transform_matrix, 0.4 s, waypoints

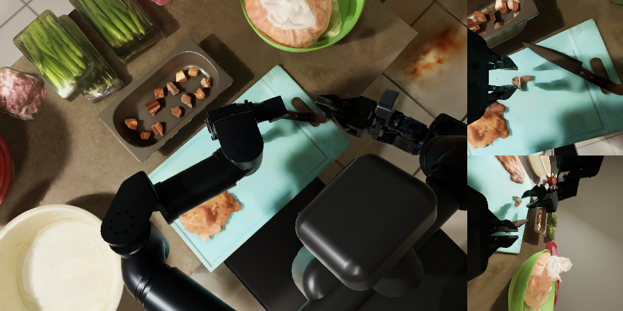R 253 -234 132, 90 32 -28, 32 -95 -6, 8. L 353 -19 64, 1 1 -100, -92 40 0, 35. Camera 206 108 1012, 11 -11 -99, -68 -73 0
right matrix: 0.288 0.318 0.904 0.253 0.032 -0.946 0.322 -0.234 0.957 -0.064 -0.282 0.132; gripper: 0.008
left matrix: -0.395 -0.919 0.005 0.353 -0.918 0.395 0.011 -0.019 -0.013 0.000 -1.000 0.064; gripper: 0.035

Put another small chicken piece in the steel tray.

right matrix: 0.288 0.319 0.903 0.252 0.033 -0.946 0.324 -0.234 0.957 -0.064 -0.283 0.132; gripper: 0.009
left matrix: -0.397 -0.918 -0.003 0.341 -0.918 0.397 0.006 -0.042 -0.004 0.005 -1.000 0.029; gripper: 0.034
